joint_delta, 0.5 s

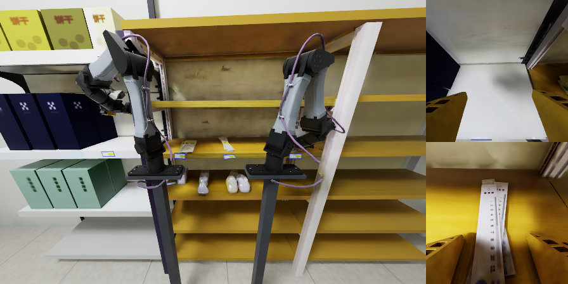R joints -63 100 32 7 -51 -54, 249 -443 12, 83 7 -55, 9 -100 0, 93. L joints 64 90 73 -40 48 48, 272 511 209, 83 0 -56, 1 -100 1, 93. Camera -445 -4 264, 95 2 -31, 1 -100 -2

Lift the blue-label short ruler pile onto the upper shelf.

R501474501456526499500
